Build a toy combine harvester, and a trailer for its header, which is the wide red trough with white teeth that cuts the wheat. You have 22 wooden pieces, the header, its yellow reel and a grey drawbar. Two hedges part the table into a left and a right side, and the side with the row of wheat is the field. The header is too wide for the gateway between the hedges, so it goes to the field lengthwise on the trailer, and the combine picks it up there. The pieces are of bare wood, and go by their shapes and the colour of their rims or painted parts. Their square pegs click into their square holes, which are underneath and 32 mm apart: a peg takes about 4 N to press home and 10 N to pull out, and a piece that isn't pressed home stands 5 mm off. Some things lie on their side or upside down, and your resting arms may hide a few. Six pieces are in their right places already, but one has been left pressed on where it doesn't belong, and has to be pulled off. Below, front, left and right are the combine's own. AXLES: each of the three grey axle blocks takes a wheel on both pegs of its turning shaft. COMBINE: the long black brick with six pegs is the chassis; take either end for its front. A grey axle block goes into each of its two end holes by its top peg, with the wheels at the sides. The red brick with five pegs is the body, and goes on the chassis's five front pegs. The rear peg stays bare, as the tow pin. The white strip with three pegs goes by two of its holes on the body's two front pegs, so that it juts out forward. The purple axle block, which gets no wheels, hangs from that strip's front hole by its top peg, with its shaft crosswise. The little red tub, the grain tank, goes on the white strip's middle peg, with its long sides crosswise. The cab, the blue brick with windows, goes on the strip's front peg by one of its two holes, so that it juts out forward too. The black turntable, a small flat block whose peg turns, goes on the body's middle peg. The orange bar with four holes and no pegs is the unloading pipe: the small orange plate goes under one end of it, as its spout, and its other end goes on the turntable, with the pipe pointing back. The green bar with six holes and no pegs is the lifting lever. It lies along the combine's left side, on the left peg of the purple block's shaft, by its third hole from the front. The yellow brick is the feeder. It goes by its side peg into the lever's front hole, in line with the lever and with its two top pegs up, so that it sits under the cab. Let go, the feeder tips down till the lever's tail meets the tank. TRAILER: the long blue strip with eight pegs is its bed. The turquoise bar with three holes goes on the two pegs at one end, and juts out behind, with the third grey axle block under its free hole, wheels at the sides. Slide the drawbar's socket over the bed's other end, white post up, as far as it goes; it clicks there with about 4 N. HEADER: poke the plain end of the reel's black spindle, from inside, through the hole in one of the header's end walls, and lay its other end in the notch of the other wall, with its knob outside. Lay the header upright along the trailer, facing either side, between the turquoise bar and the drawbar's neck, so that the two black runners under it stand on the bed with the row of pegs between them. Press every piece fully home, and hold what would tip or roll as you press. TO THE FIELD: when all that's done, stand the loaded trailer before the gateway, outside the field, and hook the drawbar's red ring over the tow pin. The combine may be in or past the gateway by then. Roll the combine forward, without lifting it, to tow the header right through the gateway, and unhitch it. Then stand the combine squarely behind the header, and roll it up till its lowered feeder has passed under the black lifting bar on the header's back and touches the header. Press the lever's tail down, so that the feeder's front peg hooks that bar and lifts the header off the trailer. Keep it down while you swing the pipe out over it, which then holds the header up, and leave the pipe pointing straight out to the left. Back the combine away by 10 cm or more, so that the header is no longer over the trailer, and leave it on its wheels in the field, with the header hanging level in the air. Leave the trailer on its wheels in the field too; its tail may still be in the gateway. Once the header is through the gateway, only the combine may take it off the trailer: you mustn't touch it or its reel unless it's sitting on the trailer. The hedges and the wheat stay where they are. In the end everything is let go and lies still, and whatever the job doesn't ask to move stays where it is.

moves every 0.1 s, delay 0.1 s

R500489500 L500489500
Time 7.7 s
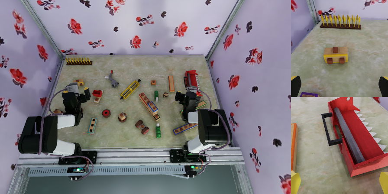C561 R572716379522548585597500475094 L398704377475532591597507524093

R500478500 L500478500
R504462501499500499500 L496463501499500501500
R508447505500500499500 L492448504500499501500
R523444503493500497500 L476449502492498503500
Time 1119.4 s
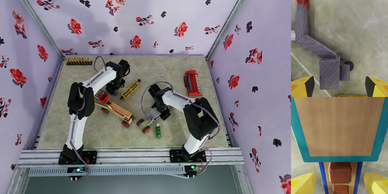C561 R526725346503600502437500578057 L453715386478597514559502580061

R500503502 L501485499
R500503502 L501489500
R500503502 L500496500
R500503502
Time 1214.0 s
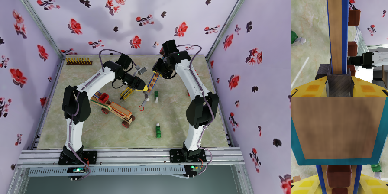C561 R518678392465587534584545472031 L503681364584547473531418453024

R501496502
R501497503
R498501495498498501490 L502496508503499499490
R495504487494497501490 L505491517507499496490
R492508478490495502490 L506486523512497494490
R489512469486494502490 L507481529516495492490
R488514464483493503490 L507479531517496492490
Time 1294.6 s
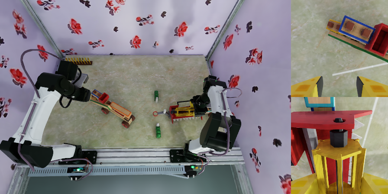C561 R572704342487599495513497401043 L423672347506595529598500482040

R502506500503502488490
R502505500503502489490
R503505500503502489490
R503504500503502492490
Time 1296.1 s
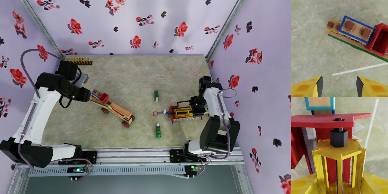C561 R571705342495600497513498401043 L423672347506595529598500482040

R504504500501501495490
R504504500501501495490
R503504500501501496490
R503503500501500497490
R503502500501500499490
R503501500501499500490
R503501500501499501490
R502500500501498502490
R503501500
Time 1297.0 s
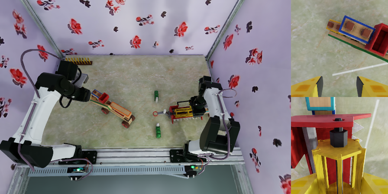C561 R571705342495600497513498401043 L423672347506595529598500482040

R503501500501499501490
R501502501501499499490
R500502501501499498490
R500503501501499496490
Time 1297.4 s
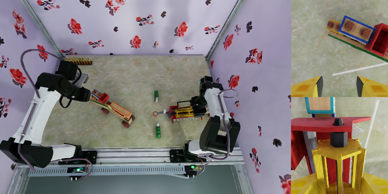C561 R572705342495600497514498401043 L423672347506595529598500482040

R501504500501500495490
R501504500501500494490
R501504499501500494490
R501503500502501495490
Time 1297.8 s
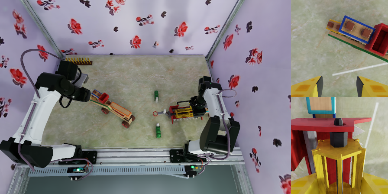C561 R572705342498600497515497401043 L423672347506595529598500482040

R501502500502501497490
R501501500502501498490
hold
hold
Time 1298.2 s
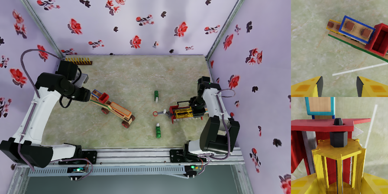C561 R572706342500600497514497401044 L423672347506595529598500482040

R501500500502500498514 L504495500500505501500
R501500500502500498513 L508491499499511502500
R501492500501500498511 L513491500498518504540
R500484500 L517494500497524505540
R500473499500500499500 L519501499495527505522
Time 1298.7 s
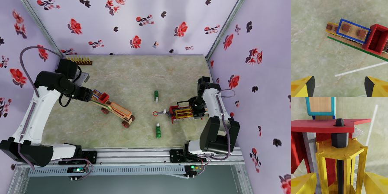C561 R572706342500600498514498401055 L425670348507595530596502474069

R500463498 L519504498495528505500
R499462495498496501500 L520504498496529505500
R499465490497493501500 L523504497496530504500
R498474488496485502500 L524504497496530503500
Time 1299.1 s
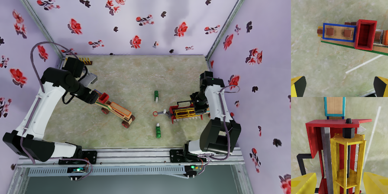C561 R573695345501600501516501401055 L430671348508597524585506447081

R497481487496478503500 L523505498496530503500
R497485489497473504500 L523506497496530502500
R497486491498471504500 L523507497496530502500
R497487493499470504500 L524507496496530502500
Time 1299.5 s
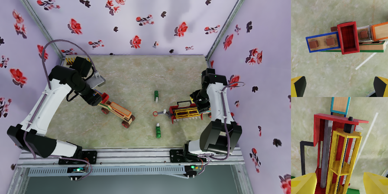C561 R572691344500600500534500406055 L435673348510597520570508429081

R497488494500470505500 L525507496496530501500
R497489494500470505500 L525508495496530501500
R498489495501470505500 L524508495496530501500
R497489496501469505500 L525509494496530501500
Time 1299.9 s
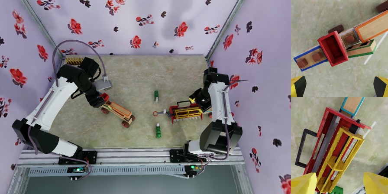C561 R573689343498600500561501421055 L442676348512598514545508411081

R497489496502469505500 L525509494496530500500
R497489496502469504500 L525509493496530500500
R497489496503470504500 L525509493497530500500
R497489497503470504500 L526510493497530499500
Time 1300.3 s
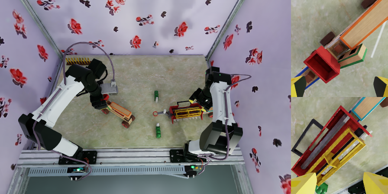C561 R573687343496600501579504439055 L447679347513599509523506403081

R497488497503470505500 L526511493497530499500
R497488497504469505500 L526512493496530499500
R496488497504469504500 L526513493496531498500
R496490497504469504500 L527514492497531498500
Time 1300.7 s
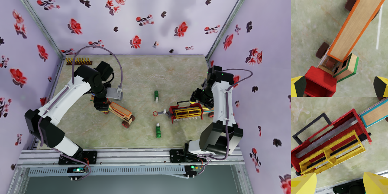C561 R573685343494600502593507463055 L452682345513599503495504400081

R496489498505469504500 L527514492497530497500
R496489498505470504500 L527516490497530497500
R496488498505470504500 L526520489496530497500
R496489498505471504500 L523523489496527498500
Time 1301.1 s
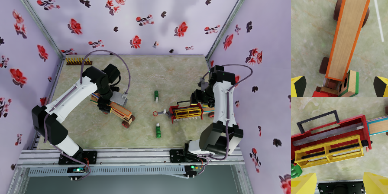C561 R573684343492600504599509491055 L459686344514599499468504405081

R496490498505474504500 L519526489495522498500
R496491498504478504500 L515526489495518499500
R495492498503484504500 L511520490495513499500
R495491498504482504500 L509514492495509499500
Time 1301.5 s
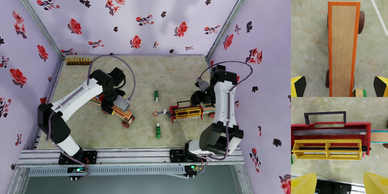C561 R573682344490599505599509514055 L463691343514599496450504413081

R496490498505478504500 L507510492495506499500
R496489498506474504500 L505510492495504500500
R496488499507472504500 L505509491495503500500
R495489499507471504500 L504509491494503500500
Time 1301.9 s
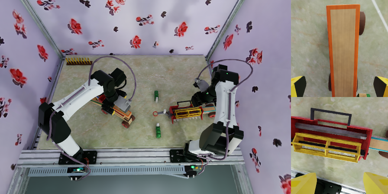C561 R574681344488599507593509537055 L464691343515599497447505415081

R494489498507470504500 L504509491494503501500
R494490498507470504500 L504509491494503501500
R494490498507470504500 L504509491494503501500
R494490498507470504500 L504508491494503501500
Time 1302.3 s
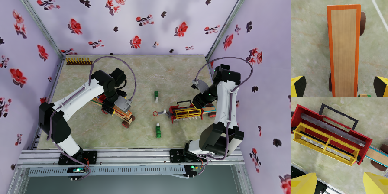C561 R574680344486599508581507558055 L464692343515599496447505415081

R494490498508470503500 L504508491495503500500
R494491498508470503500 L503506491495502500500
R494491497508470504500 L501505492496502500500
R493494496507472504500 L501505492496502500500
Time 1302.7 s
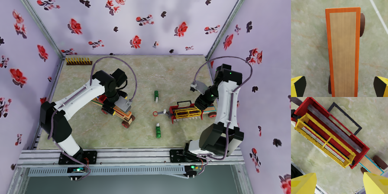C561 R574679344484598510562503579055 L465693343515599495447503416081

R492496494506474504500 L501505492496502500500
R492496494504481504500 L501505492496502500500
R492496494503488505500 L501505492496502501500
R492496494501494505500 L501505493496502501500
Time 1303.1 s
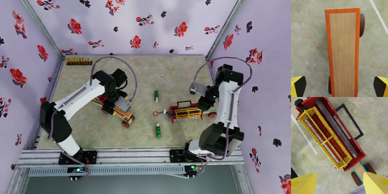C561 R574679344482598511543498590055 L465693343515599495446503416081

R492496494501497505500 L501505493496501501500
R492496494500498505500 L501505493496501501500
R492497494500498505500 L501505493496501501500
R492497494500499505500 L501505493496501501500
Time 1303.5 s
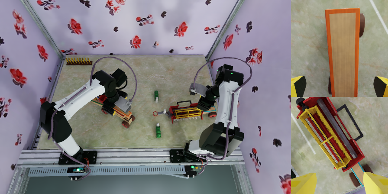C561 R574679344482598511540498592055 L465693343515599495446503416081

R492497494500499505500 L501505493496501501500
R492496494500499505500 L500504493497501500500
R492497494500499505500 L499503494497501500500
R492497494500499505500 L498502495
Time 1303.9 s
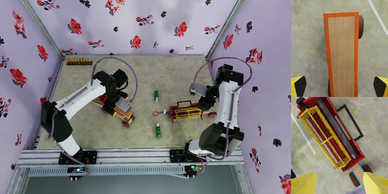C561 R574679344482598511540498592055 L465693342515599493446502416081

R492497494500499505500 L499501497
R492496494500499505500 L498501497
R493496494500499505500 L498501497
R494497494500499504500 L498501497
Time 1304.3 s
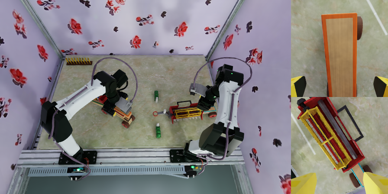C561 R573678344481598511540498592055 L466694342515599492446502416081

R495497495500500504500 L498501497
R495497495500500504500 L498501497
R495498495500500503500 L498500498
R495498495499499503500 L499500498
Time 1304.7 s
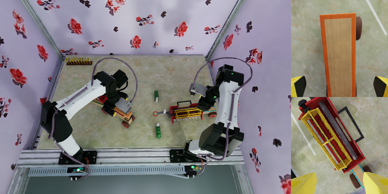C561 R573678344480597511540498592055 L465694341515599492445501416081

R495498495499499503500 L499499499
R495498495499499503500 L499499499
R495498495499500503500 L499499499
R495498495499500503500 L499499499
R495498496 L498499499
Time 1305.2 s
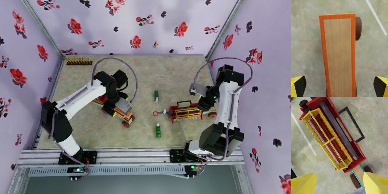C561 R573678344479597511540498592055 L465694341515599492445501416081

R496498497 L498499499
R496498497
R496498497
R496498497
R496498497
R496498497
R497498497
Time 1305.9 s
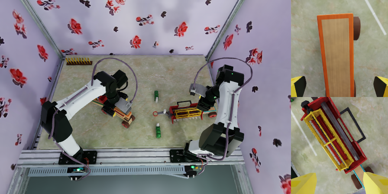C561 R572678343478597510540499592055 L465694341515599491445501417081

R498499498
hold
hold
hold
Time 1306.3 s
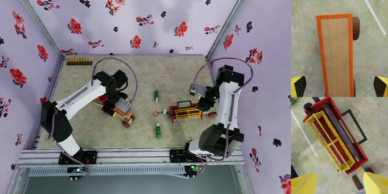C561 R572678343477597510540499592055 L465694341514599491445500417081

L502508499502500501500
L503516497503500503500
L503522497504500503500
L506520502506500502500
L506516507508498501500
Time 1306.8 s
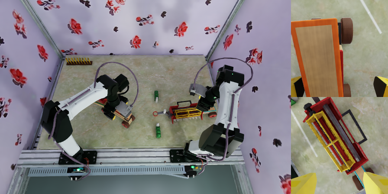C561 R572678343477597510540500592055 L465699337511599487443496418081

L506509511509497500500
L505508511508497500500
L505507510507497500500
L504508509506497500500
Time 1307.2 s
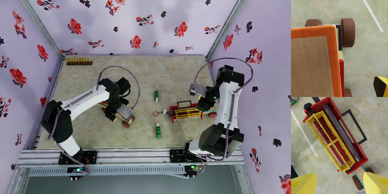C561 R572678343477597510540500592055 L465704337510599490443497418081

L504508508506498500500
L504508508505498500500
L505509508505498500500
L504507508505498500500
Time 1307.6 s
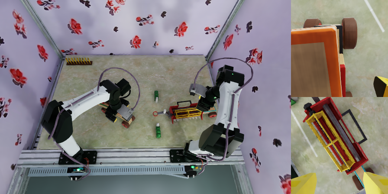C561 R572678343477597510540500592055 L466705337510599490443498418081

L504506508505498500500
L503504508505497500500
L503503508505497500500
L503502507504498500500
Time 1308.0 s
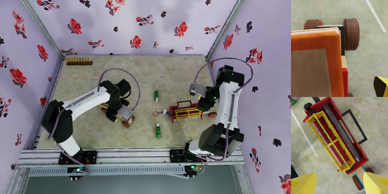C561 R572678343477597510540500592055 L466706337510599491443498418081

L503502507504498500500
L503501507504498501500
L503501507504498501500
L503501507504498501500
L502501507504498500500
L502501507504498500500
L503501507504498500500
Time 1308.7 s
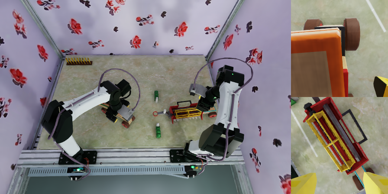C561 R572678343477597510540500592055 L466707337510599491443499418081

L502501506504498500500
L502501506503498500500
L502501506503498500500
L502501505503498500500
L502501505503498500500
L502501505503498500500
L502501505503499500500
L502501505503499500500
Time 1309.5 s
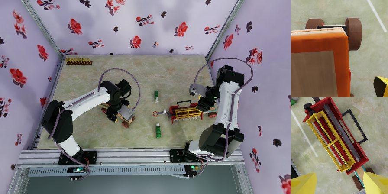C561 R572678343477597510540500592055 L466707338510599492444499417081

L501501505
L501501504
L501501504
L501501503
L501501503
L501501503
L501501503
L501501503
L501501503
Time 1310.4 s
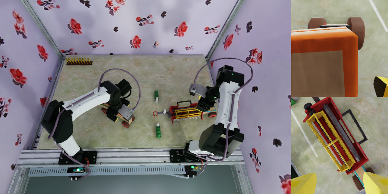C561 R572678343477597510540500592055 L466707338510599494444501417081

L500501502
hold
L500501500500500501460
L500501500500500501460
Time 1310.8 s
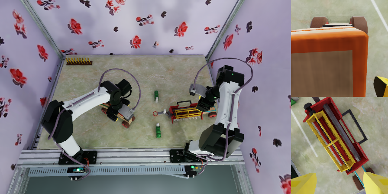C561 R572678343477597510540500592055 L467707339511599495444502417072

L500501500500500500460
L499501500500499500460
L499501500500499500468
L499501500500499500470
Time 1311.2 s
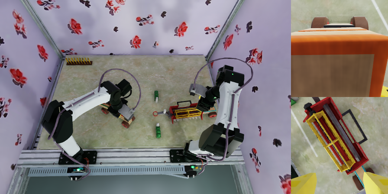C561 R572678343477597510540500592055 L467707339510599495444502417031

L499501500500500500470
L499501500500500500470
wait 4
L499495500
L499489500
L499481500
L500473500
L509461504500493501490
L519452509501488500490
L530458513501481500490
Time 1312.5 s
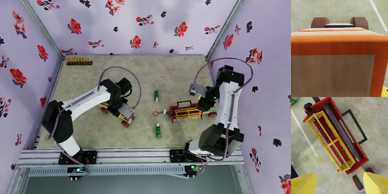C561 R572678343477597510540500592055 L468702340510599495446501416031

L533470512500476501490
L533483509498472502490
L533489509498470503490
L532492508499471502490
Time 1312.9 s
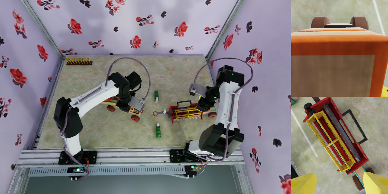C561 R572678343477597510540500592055 L481696344512599497465501406031

L528493508500474501490
L522494507501478501490
L513491506502483501490
L509492506502487500490
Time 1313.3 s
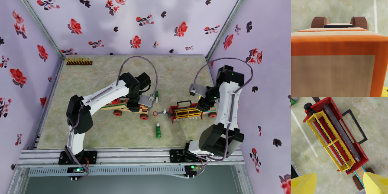C561 R572678343477597510540500592055 L491699345512599497487498401031

L508493506503490500490
L509495507503492499490
L511496507504494499490
L512495508504494498490
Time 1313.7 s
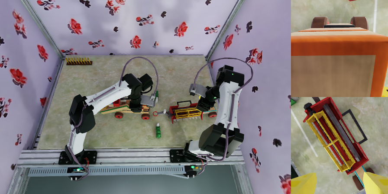C561 R572678343477597510540500592055 L492701345510599496496497400031

L511494508504495498490
L511495508504495498490
L510494508504496498490
L509492507504497498490
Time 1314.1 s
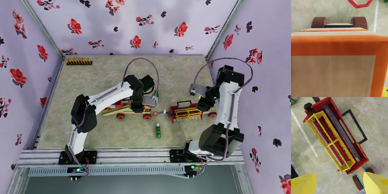C561 R572678343477597510540500592055 L494703346511599497501497400031

L507490506504498498490
L505489506504498499490
L504489505503499499490
L504489505503499499490
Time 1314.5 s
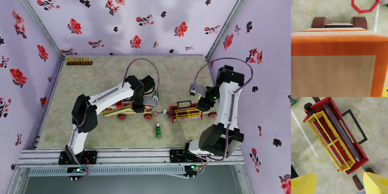C561 R572678343477597510540500592055 L495704346511599498502498400031

L504489505503500499490
L504489505503500499490
L504489505503500499490
L504489505503500499490
L504488505503500499490
L503489504
L501492502
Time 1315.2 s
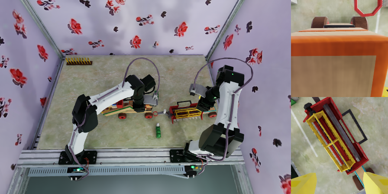C561 R572678343477597510540500592055 L496703347512599500503499400031

L499495500
L498495500
L498495500
L498495499
L498495499
L499495499
L499495500
L498495500
L498495500
L498495500
L499499500
L501503500
L502506500
L502509500
L503510500
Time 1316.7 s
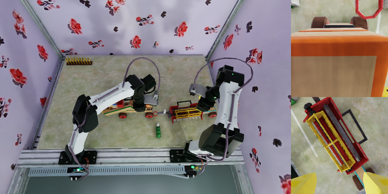C561 R572678343477597510540500592055 L496703347512599500502500400031

L503511500
L502513500
L501514500
L501513500
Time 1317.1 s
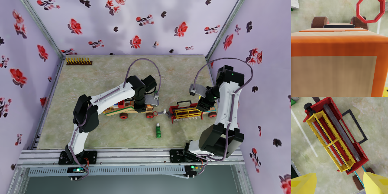C561 R572678343477597510540500592055 L497705347513599500502500400031

L501510500
L500508499
L500507499
L499507499
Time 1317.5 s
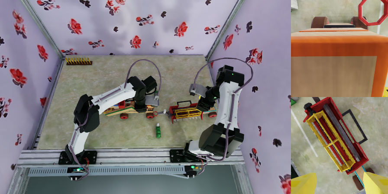C561 R572678343477597510540500592055 L498706348513599501502500400031

L499506499
L498506499
L498506499
L498506499
L498506499
L498506499
L499505499
L499504500
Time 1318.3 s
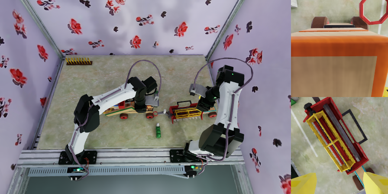C561 R572678343477597510540500592055 L498706348511599501503501400031

L500503499
L500503499
L500503499
L500503499
L500503499
L500503499
L500503499
L500503499
L500503499
L500503499499500500540
L500503499499500500540
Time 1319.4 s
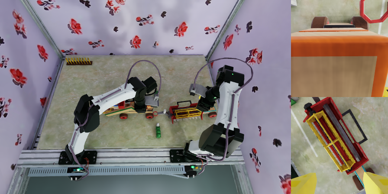C561 R572678343477597510540500592055 L497707347511599502503501400035

L500503499499500499532
hold
L502499500
L503496501
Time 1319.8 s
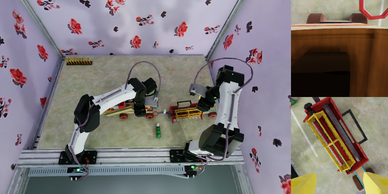C561 R572678343477597510540500592055 L497708347510600501503500400070

L503496501
L502488501
L501481500
L501471501
L500461501
L499456500
